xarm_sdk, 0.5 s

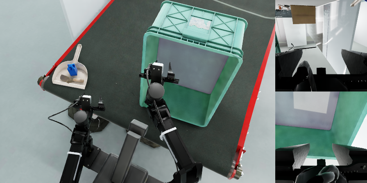R 381 15 512, 98 18 13, -16 98 -13, 55. L 232 330 229, 95 32 -3, -32 95 -1, 84. Camera -254 -177 1329, 48 23 -85, 45 -89 0
right.set_servo_cartesian([381.1, 15.0, 512.4, -45.3, 79.6, -35.6])
right.set_gripper_position(551)
left.set_servo_cartesian([232.5, 329.8, 229.4, -160.2, 88.3, -141.7])
left.set_gripper_position(838)

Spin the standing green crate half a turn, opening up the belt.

right.set_servo_cartesian([379.2, -112.8, 436.7, -140.7, 78.5, -118.2])
right.set_gripper_position(550)
left.set_servo_cartesian([232.5, 329.7, 229.6, -160.3, 88.3, -141.8])
left.set_gripper_position(848)
